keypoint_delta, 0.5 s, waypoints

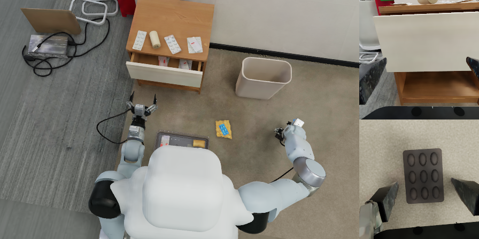R 635 1537 394, 17 96 23, 81 0 -58, 73. L -157 1164 510, 12 8 99, 99 3 -12, 101. Camera 1549, 1 95 31, 100 -1 0

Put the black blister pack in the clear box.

R502509505497499504504499499
